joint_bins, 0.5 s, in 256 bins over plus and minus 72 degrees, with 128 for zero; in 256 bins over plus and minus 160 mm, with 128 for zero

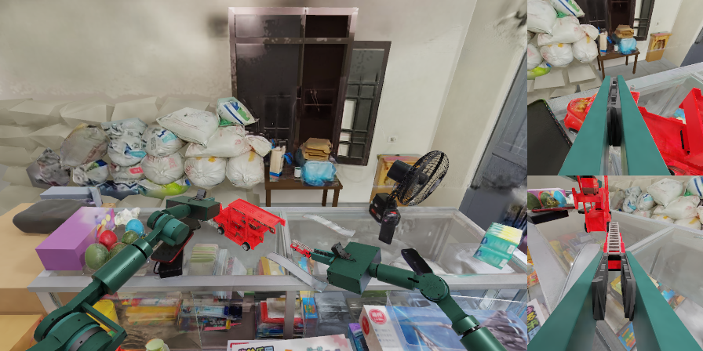R joints -77 67 88 -92 70 43 -47, 630 -167 60, 63 72 -29, 76 -66 0, 12. L joints 24 95 -78 -32 5 29 -16, 855 192 112, 89 -29 -35, -31 -95 0, 0. Torso joints 152. Base. Camera 46 -1 614, 90 0 -44, 0 -100 0

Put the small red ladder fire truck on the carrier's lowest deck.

135 143 121 132 111 124 134 17 128 128 128 128 128 128 128 0 128 128 128 128
